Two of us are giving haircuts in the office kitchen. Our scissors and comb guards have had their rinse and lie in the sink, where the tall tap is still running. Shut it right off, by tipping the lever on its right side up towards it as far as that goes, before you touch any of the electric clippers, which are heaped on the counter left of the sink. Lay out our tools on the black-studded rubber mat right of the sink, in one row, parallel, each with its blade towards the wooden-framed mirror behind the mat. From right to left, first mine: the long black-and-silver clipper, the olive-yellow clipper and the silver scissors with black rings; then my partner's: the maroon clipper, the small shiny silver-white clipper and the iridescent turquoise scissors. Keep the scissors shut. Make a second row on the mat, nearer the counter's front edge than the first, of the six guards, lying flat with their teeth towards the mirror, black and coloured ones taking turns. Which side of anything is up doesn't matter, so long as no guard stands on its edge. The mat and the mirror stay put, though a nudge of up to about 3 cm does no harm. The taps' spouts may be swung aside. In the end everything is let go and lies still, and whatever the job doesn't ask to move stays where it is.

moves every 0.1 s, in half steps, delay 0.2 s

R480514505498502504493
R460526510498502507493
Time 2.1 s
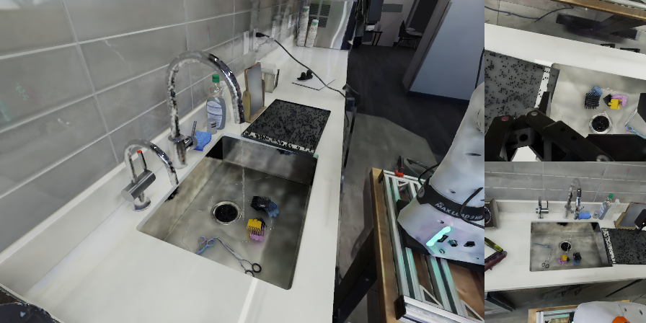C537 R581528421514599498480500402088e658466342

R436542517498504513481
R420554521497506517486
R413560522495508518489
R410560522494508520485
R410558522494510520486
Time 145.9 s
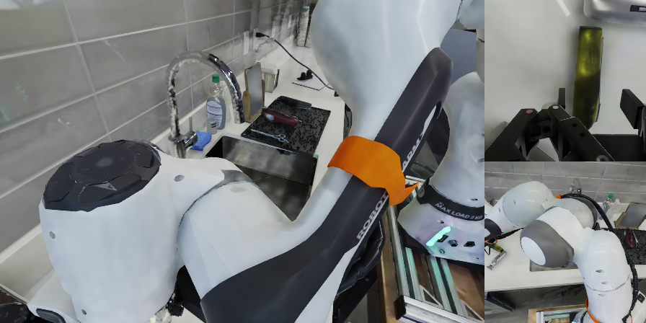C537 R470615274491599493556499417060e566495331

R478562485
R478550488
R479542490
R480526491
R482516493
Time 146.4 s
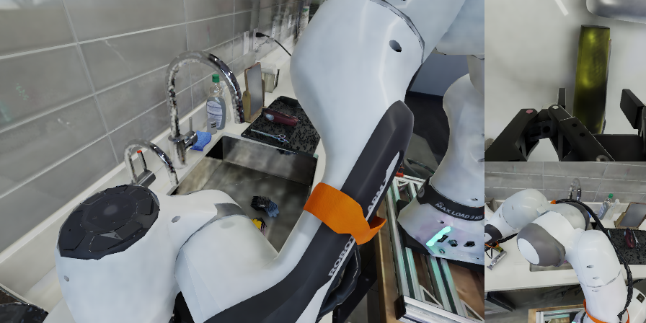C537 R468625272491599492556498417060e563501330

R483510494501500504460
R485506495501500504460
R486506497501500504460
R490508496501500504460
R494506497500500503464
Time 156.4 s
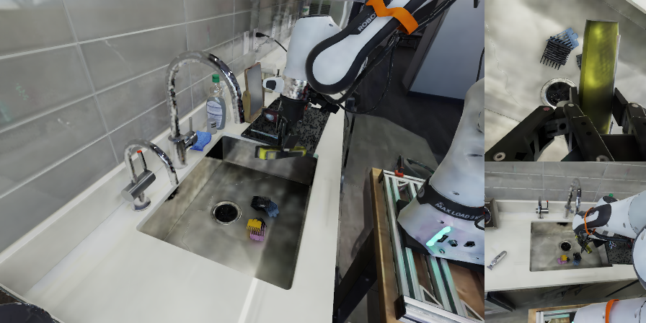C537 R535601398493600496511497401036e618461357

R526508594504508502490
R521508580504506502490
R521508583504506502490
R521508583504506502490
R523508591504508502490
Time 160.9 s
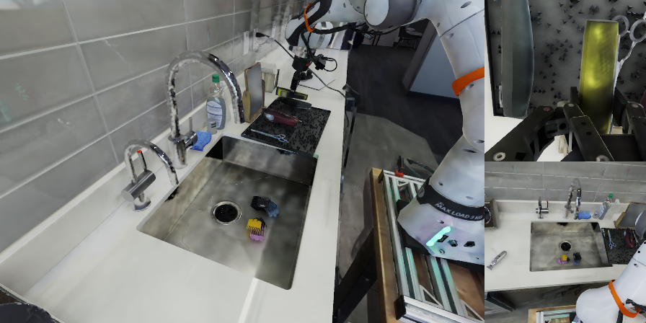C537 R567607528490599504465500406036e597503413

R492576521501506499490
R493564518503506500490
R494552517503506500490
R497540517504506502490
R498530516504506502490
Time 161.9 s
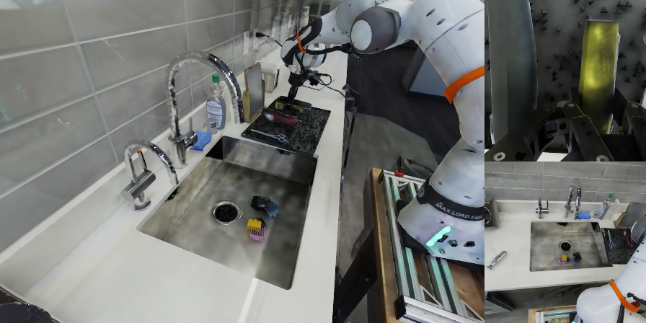C537 R567623530490600502464498407036e597515419

R498508510503504500505
R503512506
R503514503
R501510501
R501504501
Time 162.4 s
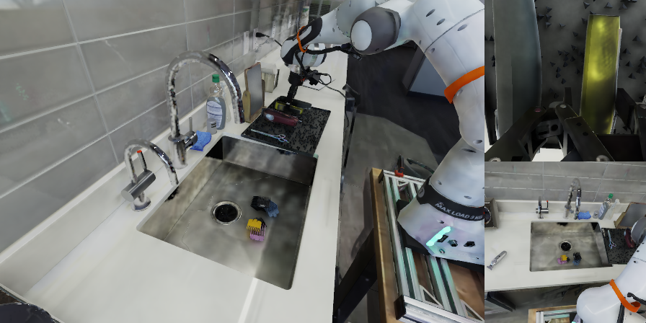C537 R566623531490599503463499407048e597515419

hold
hold
hold
R504472499
R507446496
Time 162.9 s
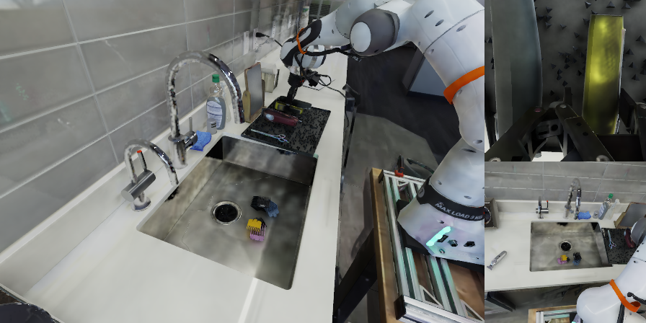C537 R566624531490599504462500407048e597515420

R507410485
R506382469497500494500
R496372432493500490500
R485374395490500487500
R489414399490500487500
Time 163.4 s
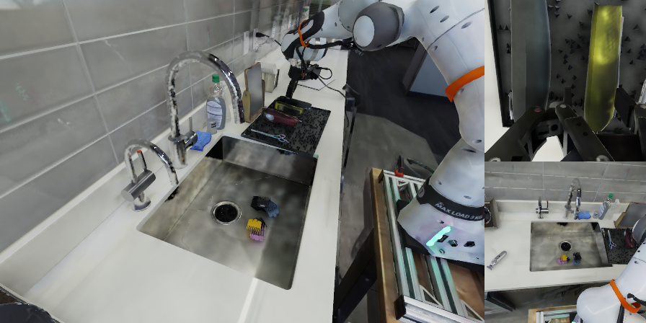C537 R565611533490599506462502407048e597510417

R498452416492500491500
R514484439493502493500
R528500457492502494500
R529502467494502494500
R523498472496500496500
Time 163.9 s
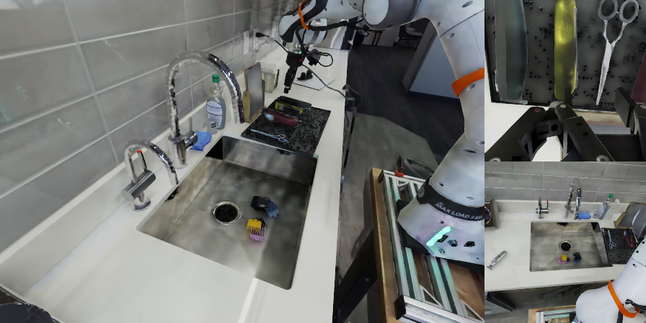C537 R561600524493600504462501407048e595500411

R515494475
R506494478
R502496484
R500500492
hold
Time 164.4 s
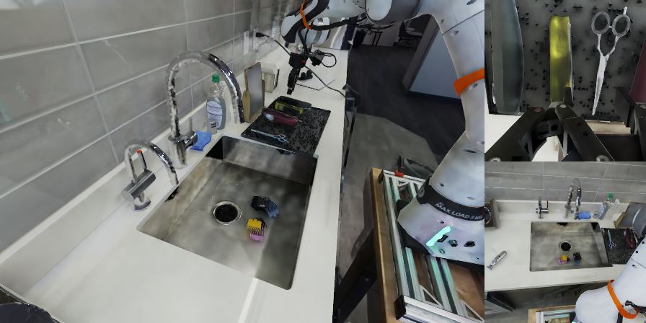C537 R563600521495600502462500408048e596498409

R501504504
R501504507
R500502506
R498502507
R498502507
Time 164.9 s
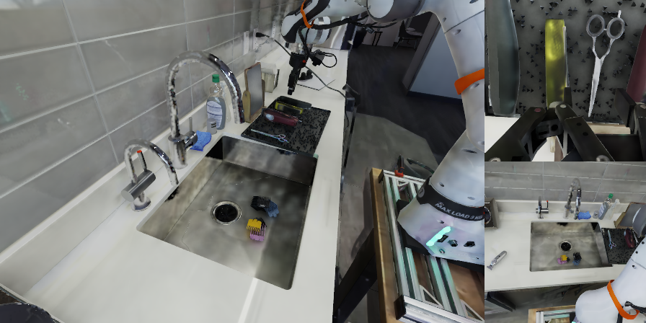C537 R564600520495600502462500408048e596496408

R498502507
R498502507
R498502507
R492502477500502500500
R483502447500504500500
R480502436
R475498416500508500500
R477492403500512500500
R480490392501514499500
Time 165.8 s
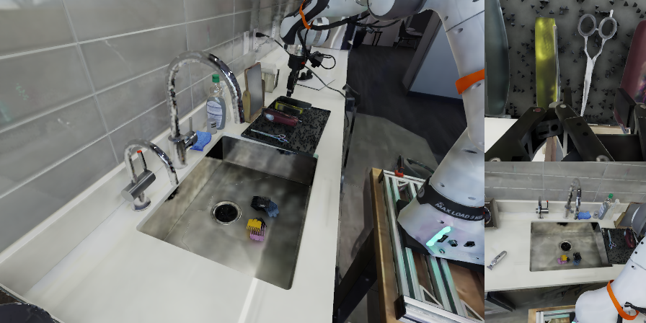C537 R561601516495600501463499407048e595495406

R488488409501512499500
R489488405501512499500
R489490402500512500500
R487490394501512501500
R491490412501512501500
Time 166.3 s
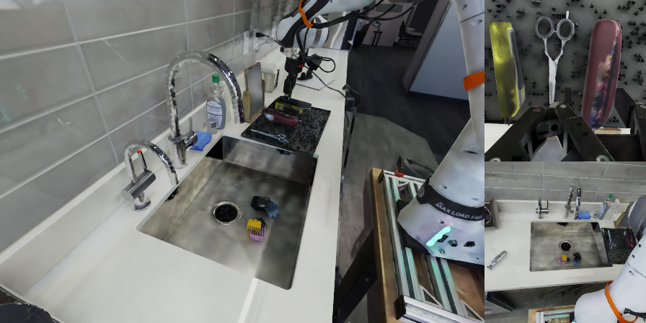C537 R556601501497600500459499409048e594487398

R489490408503512500500
R488490404503512500500
R485490395503512500500
R488490412501510501500
R489490411501512501500
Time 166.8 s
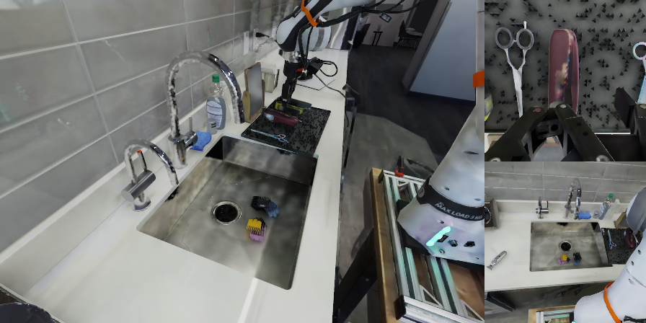C537 R553601487497600500456499410048e595480390

R488488409501512501500
R487490399503514500500
R489490416503512500500
R486488413503512503500
R486488411503512503500
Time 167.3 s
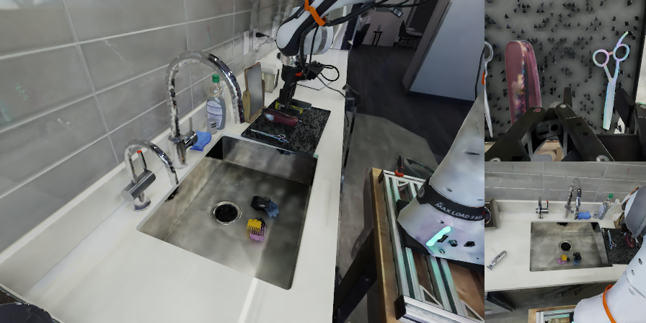C537 R549601472498600499453498412048e597475382

R485490401503512503500
R489490419503510503500
R486488413503510503500
R486488411501512501500
R482488401501512501500
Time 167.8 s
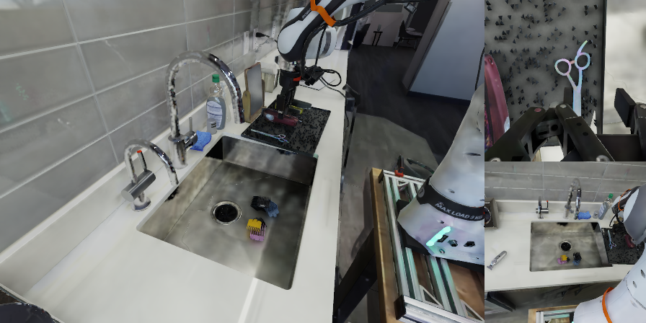C537 R545601456499600499449498414048e601470375

R485490418503510503500
R482490415503510503500
R482490412503512503500
R480490401503512503500
R482490418501512504500
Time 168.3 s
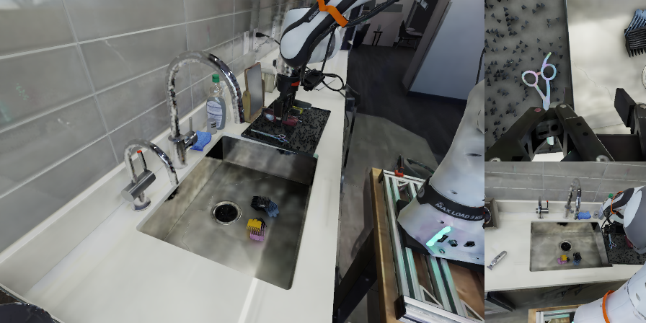C537 R541601442500600498446499416048e604467370

R482490415501512504500
R484488413501512504500
R481490405503512503500
R485490420503510503500
R483490416503510503505
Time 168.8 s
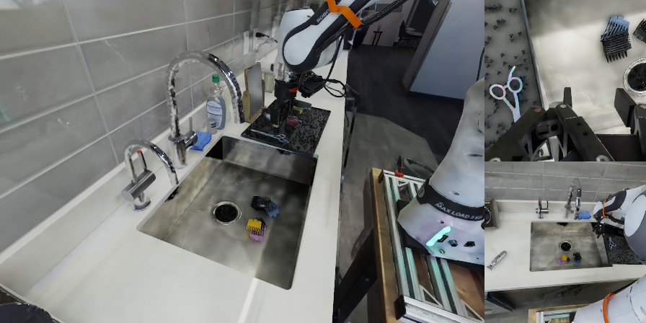C537 R538601429501600498443498418048e607465366

R484490413501512504505
R481490405501512504505
R485490420501510504500
R483490419503510503500
R483490416503512503500
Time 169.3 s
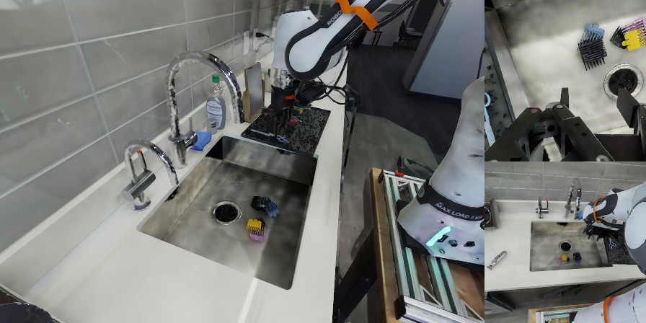C537 R533601413501600497440499420054e610464362

R481490408503512503500
R485492423501510504500
R485492420501510504500
R485492418501512504500
R482492406501514504500
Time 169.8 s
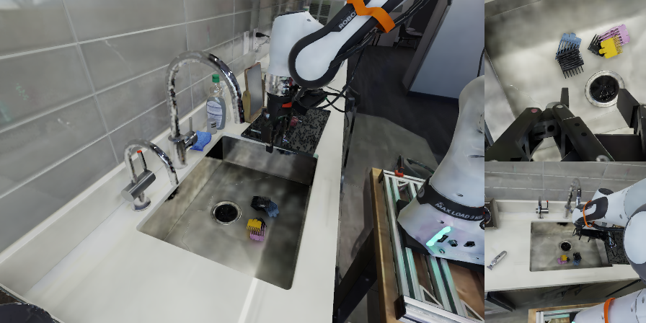C537 R529601400502600497438499422053e612463360

R486492422501512504500
R485492420501512504500
R485492418500512503500
R482492409500512503500
R486492425500510503500
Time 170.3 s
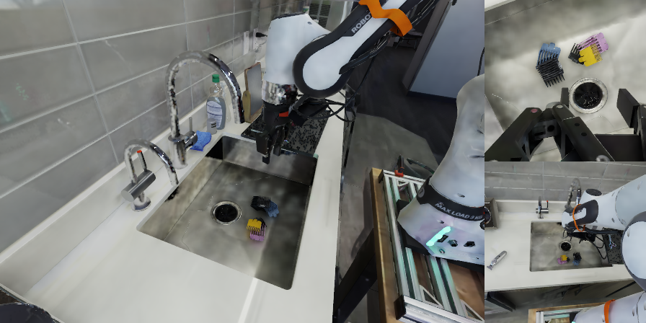C537 R526601386502600497435499424053e613462357

R486492419500512503500
R485492418500512503500
R482492406500514503500
R486492422500512503500
R485492420499512501500
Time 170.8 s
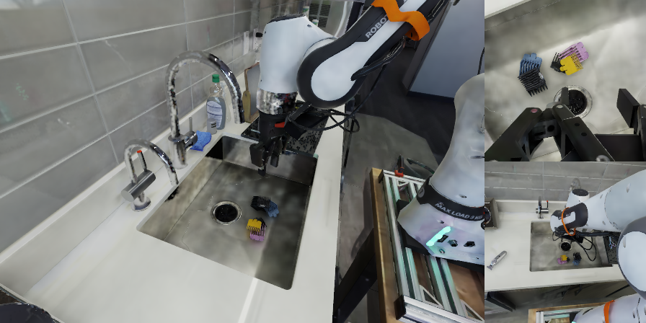C537 R522600372502600498433500426053e612462354

R481492419497512503500
R475492408497514503500
R478494425497512503500
R475496419499514501500
R472498416497514500500
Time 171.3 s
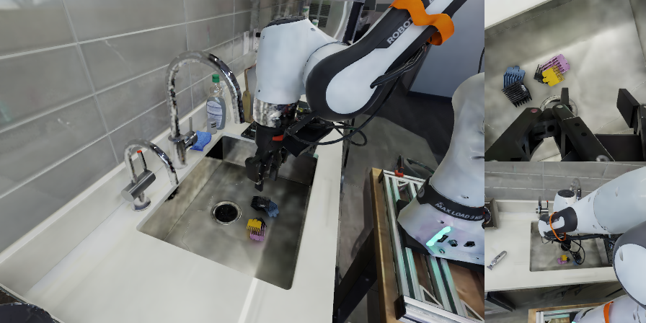C537 R519600356502600498430500428053e611462352

R468500406497514500500
R473502423496512498500
R472502419496512498500
R472502416496514498500
R470502405497514497500
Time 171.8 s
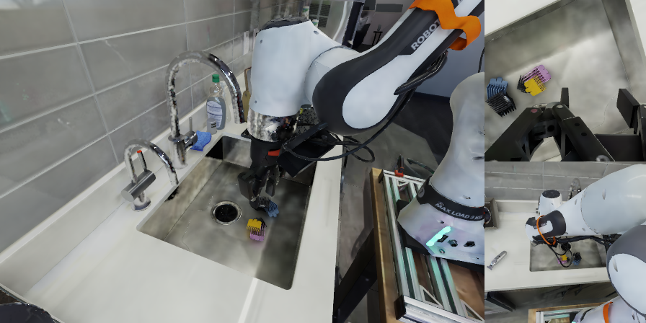C537 R516599344501600498428499431053e610463349

R476502420497514497500
R475502416496512496500
R476502415496514496500
R472500405496514496500
R479502420497512494500
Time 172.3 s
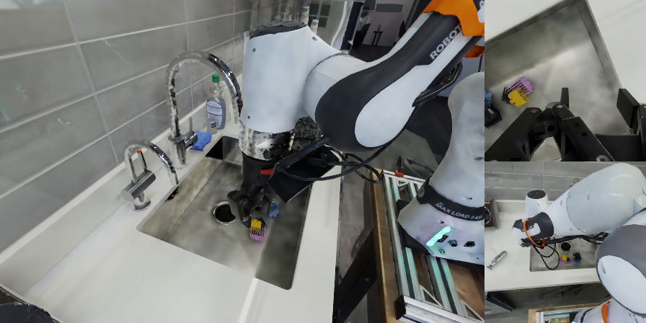C537 R511599330501600497425499434053e605464347

R478502416497512494500
R476502415499514496500
R472502405499514496500
R479502423499512496500
R478502422499510496500
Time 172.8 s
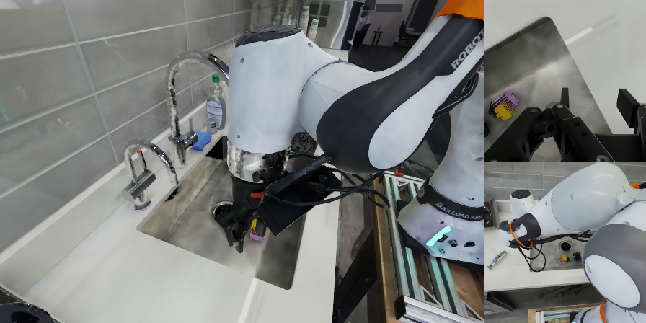C537 R507599316501600496423498437053e601466344

R475504419499512496500
R471502409502512496500
R479504426502510496500
R478504422502510496505
R475504419502512496505
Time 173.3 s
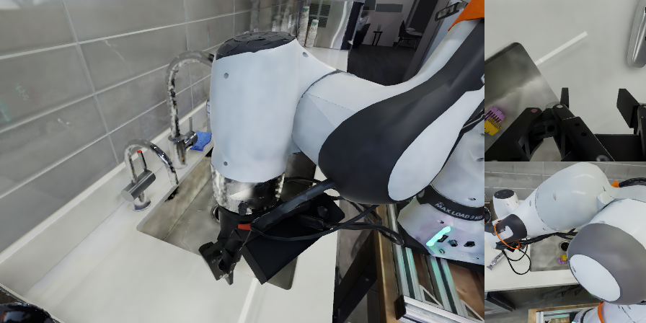C537 R503599301502600494420498440053e595469341

R472502413502512496500
R478502425502510496500
R480504430499510496500
R482504440500510497500
R483504447502510496500
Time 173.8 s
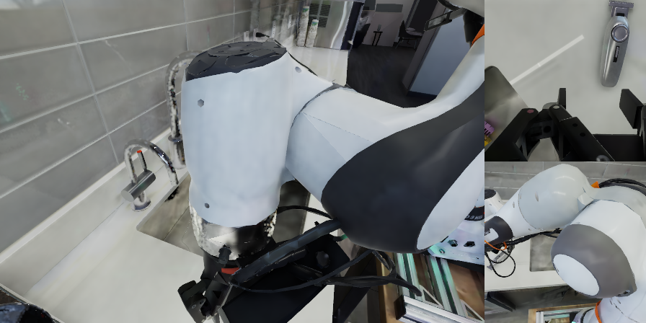C537 R500599288502600494418499442058e590472337

R487502452502510496500
R490502457502508496500
R491502464500508497500
R492502469500508497500
R494502470502508496500
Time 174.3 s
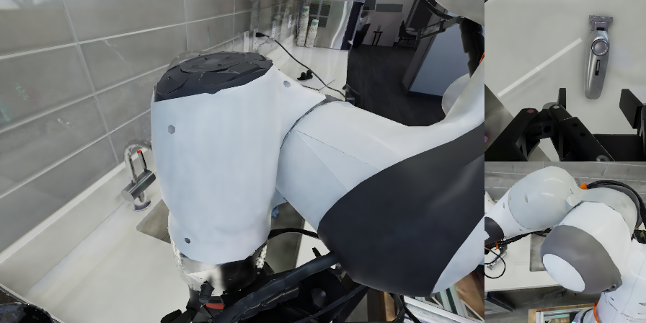C537 R497599280503600494417499444058e586475334

R495502472502506496500
R495502469503506497500
R498502474501506499500
R499502482501506499500
R502502487501506499500
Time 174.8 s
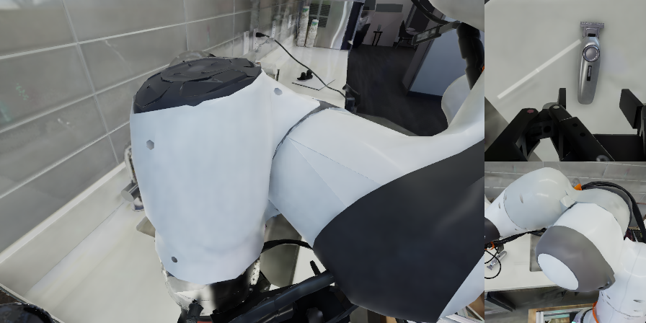C537 R496600277503600494417499445058e585476333

R502500490501506499500
R502500490501506499500
R502500490501506499500
R502500490
R502500493
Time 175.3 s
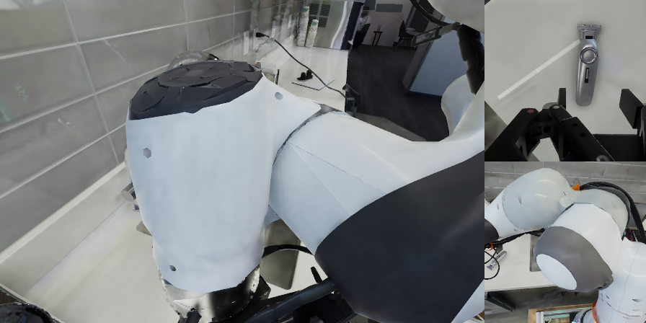C537 R496600276503600494416499446058e584477332

hold
hold
hold
hold
hold
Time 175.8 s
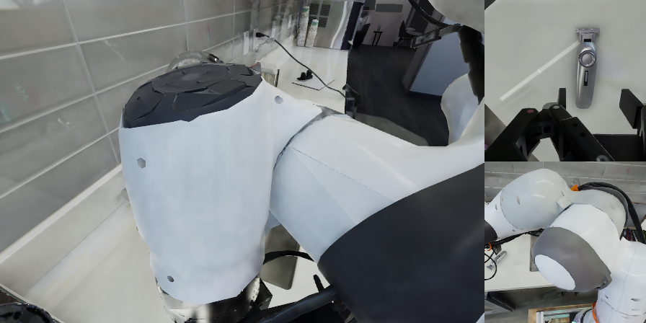C537 R496600274504600494415500447058e584477332

R496526501
R494552500
R490580498500502500500
R485598495
R482576495
R482570495
R483562494
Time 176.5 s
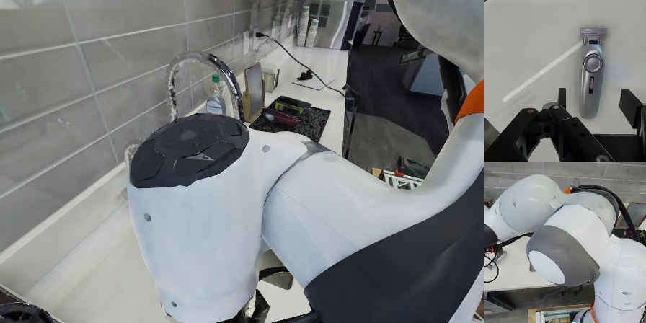C537 R497610274506600495415502448058e580481331

R486562494
R489564494
R490560496
R490552496
R489542497
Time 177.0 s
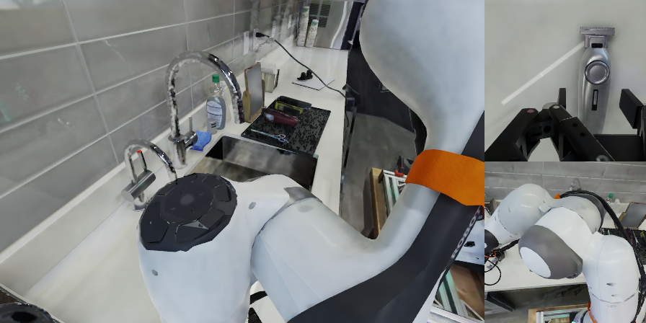C537 R496622274506600495415502448058e574487328

R489532497
R490520498
R489510500
R489504500498502504460
R490500501498502504460
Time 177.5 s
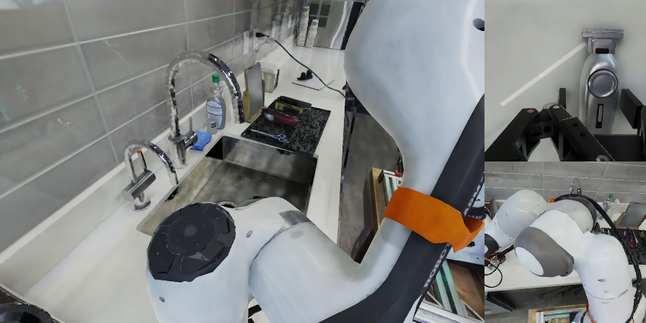C537 R496629273506600495415503448058e571491327

R490500501498502504460
R493502501498502504460
R496502501500500503466
R499502501500500503467
R499502501500500503467
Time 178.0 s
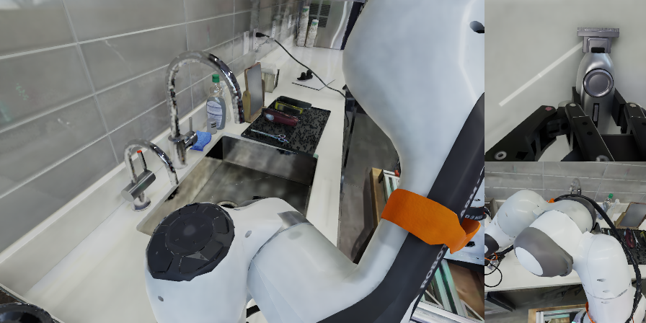C537 R495629273505600494414502448034e571491327

R501502501499500501467
R504502502
R504502502
R504502502
R504502502
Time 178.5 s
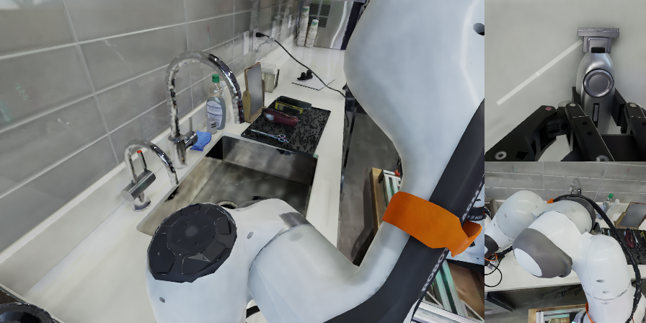C537 R494629273504600494414500448034e571491326

R506480503
R506458503
R508426514500504500490
R511396529501506499490
R521374560501514499490
R531364587503522497490
R541372613504528496490
R550382627504532496490
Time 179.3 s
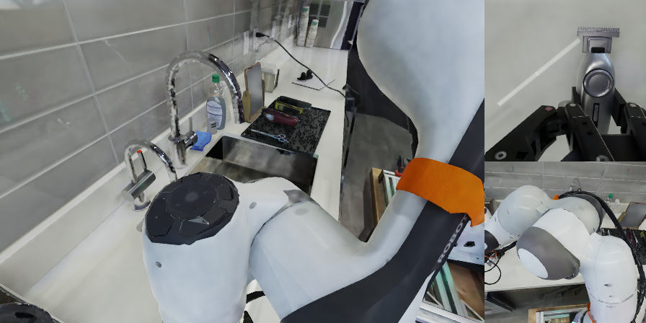C537 R493620276502600493412499452034e575486329

R552404621504532496490
R551424609504528496490
R550440590504524496490
R542454565502518496490
R536460552502516496490
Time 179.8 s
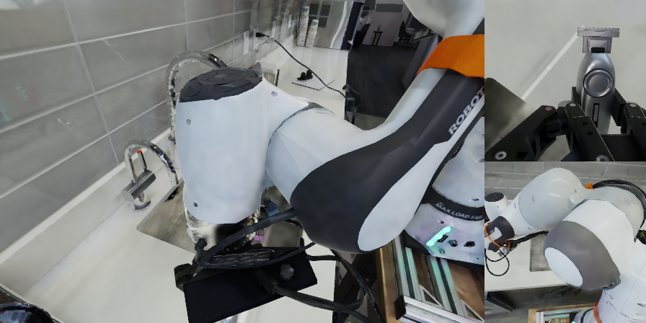C537 R497605297502600495405500469034e587474337

R530466543502514496490
R525468537500512497490
R523468533500510497490
R521468527501508499490
R516468523501506499490
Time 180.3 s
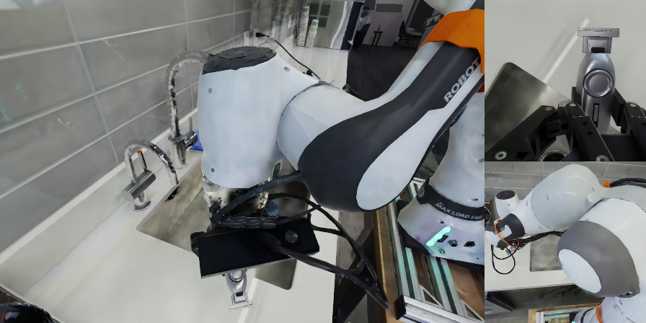C537 R501603307502600496402501479034e593470340

R515470522501506499490
R514470520
R514470523501506499490
R512472519
R511472512
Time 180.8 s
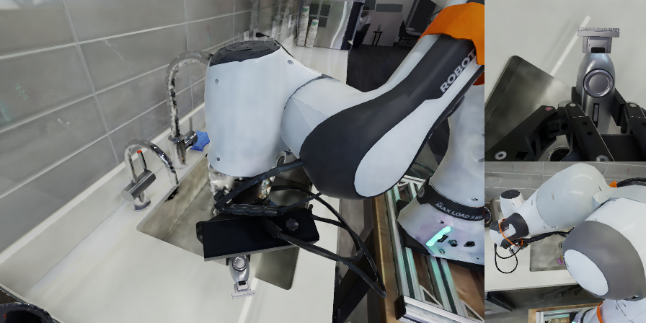C537 R502602311502600496402502482034e594469341

R511472506
R508474503
R508474503
R507474502
R508476503
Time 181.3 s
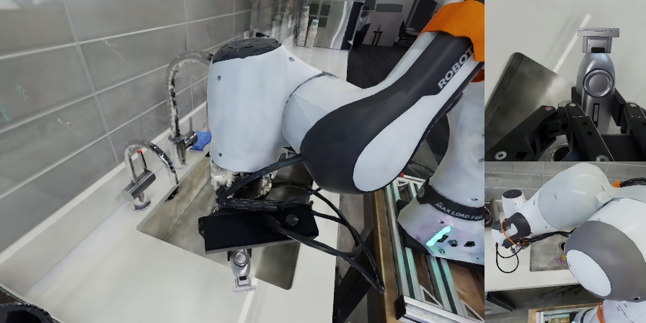C537 R503602312502600496401502484034e595469342

R507482502
R506490500
R504498499
hold
R499506499
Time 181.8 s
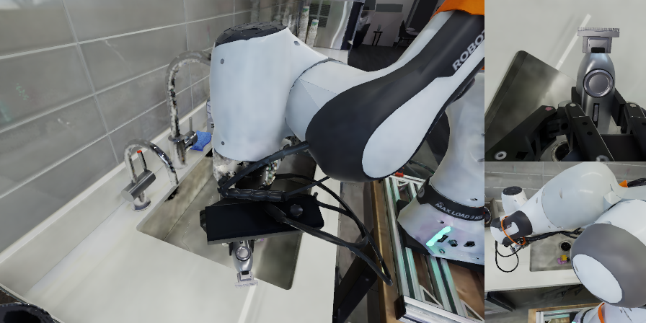C537 R504598312502600496401502484034e598467342

R497504500
R496504501
R496504501
R494504500
R494504500
R496504498
R496504498
R508506526500512500490
R520508553501524501490
R521508554501522501490
R532506569501528501490
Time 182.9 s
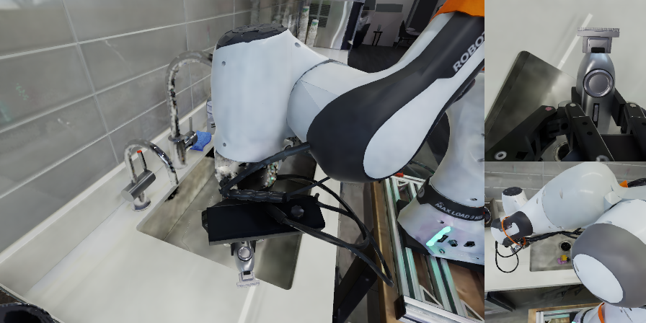C537 R505599314503600497401503487034e598467343

R539502576503532503490
R545498579503534503490
R548496585503536506490
R550496587503536506490
R550496585503536506490
